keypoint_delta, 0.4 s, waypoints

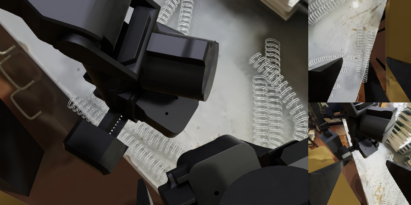R 34 437 96, -31 65 69, 91 -1 42, 86. L -20 604 201, 14 99 -6, -53 2 -85, 86. Camera 714, 0 94 34, 100 0 0

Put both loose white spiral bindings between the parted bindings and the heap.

L520550491449498519464508509
